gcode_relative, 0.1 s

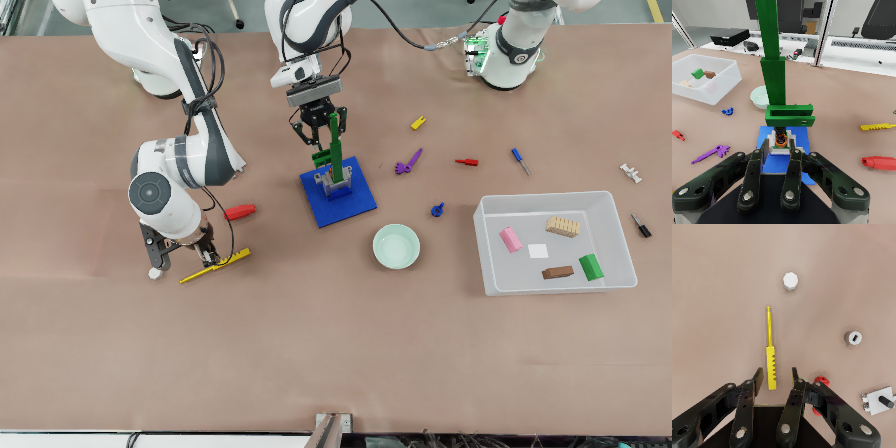R 582 -292 85, -3 -3 -100, -90 -42 4, 46. L 359 0 164, 67 27 -69, 37 -93 0, 33. Camera 871 50 1022, -35 -4 -94, 0 100 -4

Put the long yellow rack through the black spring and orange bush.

T1 G91 G1 X0.0 Y0.0 Z0.0 A0.1 B-0.1 C0.1 S45.9
